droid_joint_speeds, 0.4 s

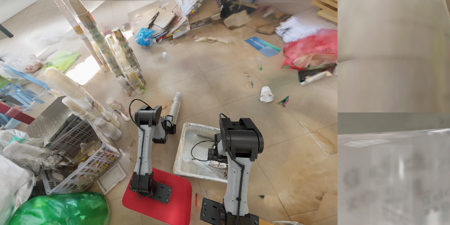R joints 12 138 40 16 2 7, 269 -121 56, 14 -1 -99, 9 -100 2, 72. L joints 11 161 54 60 8 5, 419 233 25, 70 1 -72, 5 -100 4, 65. Camera 57 -28 948, 43 29 -86, 29 -94 -17

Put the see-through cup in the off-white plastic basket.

[-0.01, 0.02, 0.00, 0.02, 0.00, -0.01, 0.31, 0.00, 0.00, 0.00, -0.01, 0.01, 0.00, 0.75]
